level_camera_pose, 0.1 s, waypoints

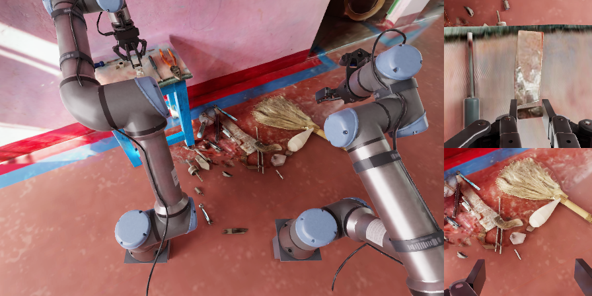R 389 585 558, 1 88 47, 100 -1 0, 88. L -343 662 821, 11 97 -23, -90 0 -44, 27. Camera 1254, 2 85 53, 100 -3 0
R597646390501588547600499500088 L414666455511597477410500456027

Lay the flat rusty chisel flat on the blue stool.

L414669455511597477410500456000
